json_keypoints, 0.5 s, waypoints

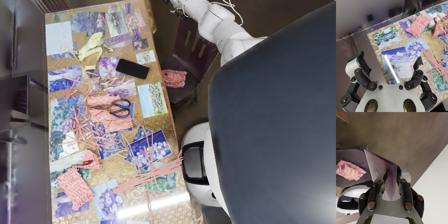R 72 -864 11, -20 -39 -90, -69 -59 42, 25. L 459 343 197, 78 -22 -59, -29 -96 -2, 121. Camera 226 1 891, -2 -28 -96, -100 6 0
{"right": {"points": [96.6, -816.4, 119.0, 87.8, -850.5, 2.1, 56.6, -877.0, 20.9]}, "left": {"points": [366.0, 369.6, 268.0, 439.3, 275.7, 196.2, 479.5, 410.5, 198.6]}}

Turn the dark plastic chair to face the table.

{"right": {"points": [89.6, -799.6, 116.3, 71.4, -834.2, 1.6, 43.9, -848.6, 15.3]}}
